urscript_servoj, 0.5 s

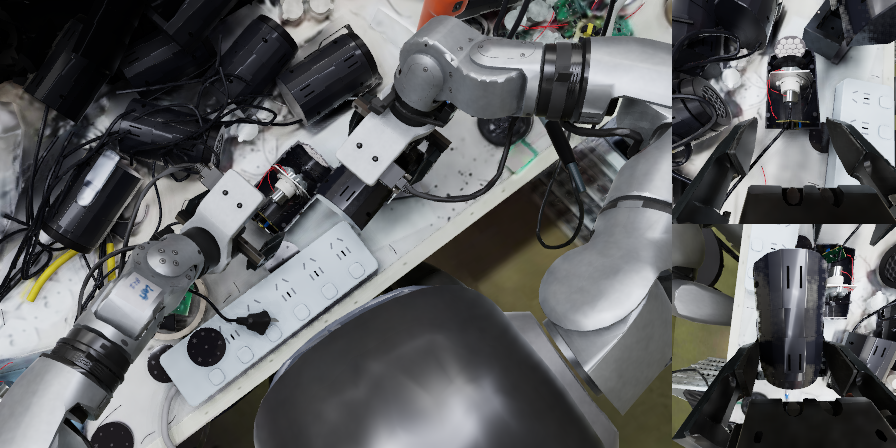R joints -52 -66 56 -16 11 24 65, 226 -126 105, -11 33 -94, 96 29 0, 68. L joints -65 57 -85 -7 -55 22 -12, 259 29 56, 18 -63 -76, -96 -28 0, 75. Camera 101 14 761, 14 -9 -99, -53 -85 0
servoj([-0.9069, -1.1491, 0.9830, -0.2762, 0.2001, 0.4187, 1.1341]) # right
rq_move(36) # right
servoj([-1.1297, 0.9955, -1.4903, -0.1187, -0.9588, 0.3920, -0.2072]) # left
rq_move(16) # left

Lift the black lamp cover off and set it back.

servoj([-0.8006, -1.2333, 0.9136, -0.3549, 0.2126, 0.4018, 1.1107]) # right
rq_move(168) # right
servoj([-1.2000, 0.9551, -1.4941, -0.1391, -1.0103, 0.5357, -0.1877]) # left
rq_move(39) # left
